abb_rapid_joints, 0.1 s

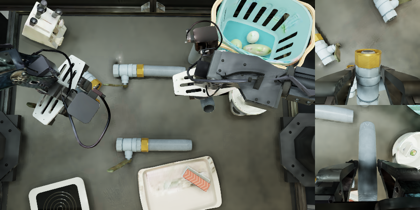R joints -20 7 11 -8 77 67, 144 -133 134, 7 -12 -99, 12 -99 12, 33. L joints 27 -11 33 -13 57 67, 118 166 134, -10 -27 -96, -86 51 -6, 37. Camera 15 -5 734, 15 -2 -99, 1 -100 2
T_ROB_R: MoveAbsJ [-19.5,7.4,10.7,-8.5,77.1,67.1], vmax, fine, tool0;
T_ROB_R: g_MoveTo 33.0;
T_ROB_L: MoveAbsJ [26.6,-11.0,33.1,-13.3,57.4,67.0], vmax, fine, tool0;
T_ROB_L: g_MoveTo 37.3;

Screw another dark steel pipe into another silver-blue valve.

T_ROB_R: MoveAbsJ [-24.5,6.0,6.0,-1.1,79.4,53.0], vmax, fine, tool0;
T_ROB_R: g_MoveTo 0.0;
T_ROB_L: MoveAbsJ [28.2,-9.6,27.4,-14.8,58.1,63.9], vmax, fine, tool0;
T_ROB_L: g_MoveTo 0.0;
